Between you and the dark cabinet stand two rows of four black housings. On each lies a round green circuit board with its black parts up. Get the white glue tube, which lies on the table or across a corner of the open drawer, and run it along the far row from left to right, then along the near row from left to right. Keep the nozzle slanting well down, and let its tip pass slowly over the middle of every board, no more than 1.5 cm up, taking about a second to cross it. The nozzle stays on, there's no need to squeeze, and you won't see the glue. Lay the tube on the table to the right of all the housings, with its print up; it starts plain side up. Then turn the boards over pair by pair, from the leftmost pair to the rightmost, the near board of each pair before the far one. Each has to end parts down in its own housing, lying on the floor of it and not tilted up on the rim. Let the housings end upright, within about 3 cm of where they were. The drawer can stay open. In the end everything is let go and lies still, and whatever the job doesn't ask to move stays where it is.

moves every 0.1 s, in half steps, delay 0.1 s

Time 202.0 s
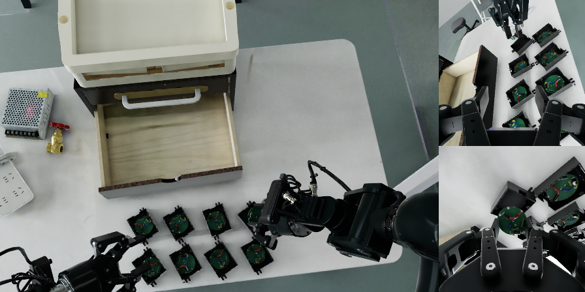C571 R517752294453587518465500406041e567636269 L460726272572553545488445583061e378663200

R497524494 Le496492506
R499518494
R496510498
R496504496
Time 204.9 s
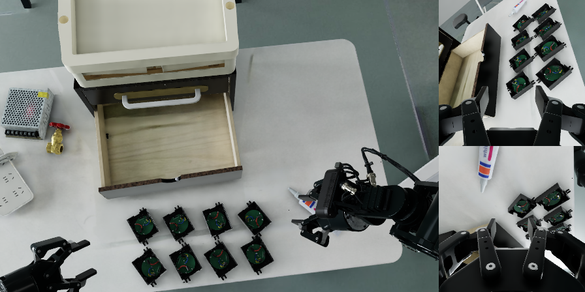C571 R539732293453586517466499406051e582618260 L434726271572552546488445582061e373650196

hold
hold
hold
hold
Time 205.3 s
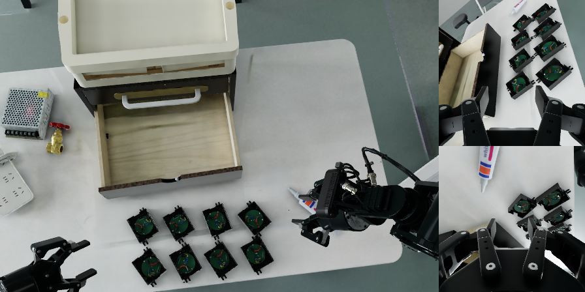C571 R539732293453586517466499406051e582617260 L434726271572552546488445582061e373650196

hold
hold
hold
hold
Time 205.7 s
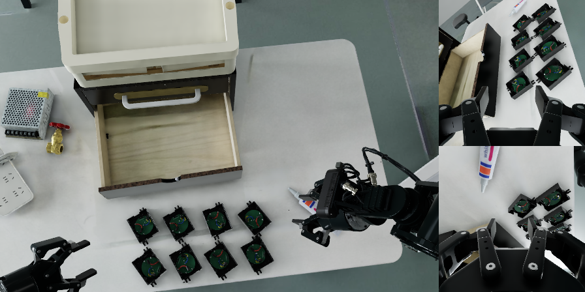C571 R539732293453586517466499406051e582617260 L434726271572552546488445582061e373650196

hold
hold
hold
hold
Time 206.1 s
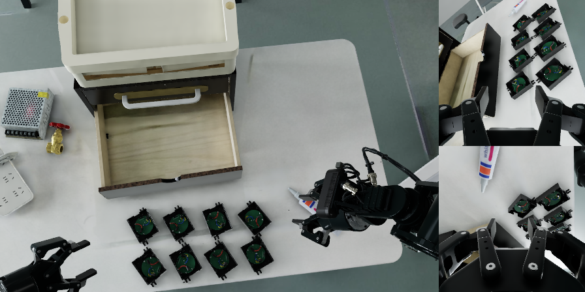C571 R539732293453586517466499406051e582617260 L434726271572552546488445582061e373650196

done
